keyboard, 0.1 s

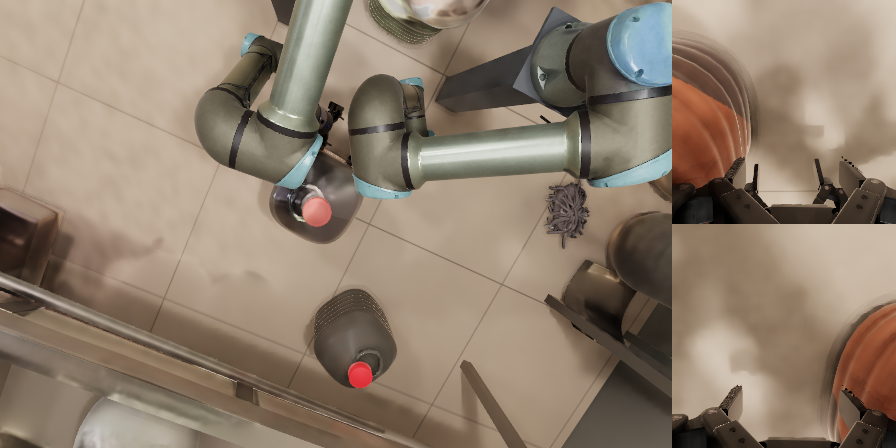R 128 1449 -50, -23 97 3, -43 -8 -90, 88. L 60 1370 -9, 38 90 -22, 47 1 88, 86. Camera 1531, 4 97 -22, 100 -5 0

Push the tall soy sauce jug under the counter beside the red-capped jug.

R> f2 w5 L> d1 f1 w3
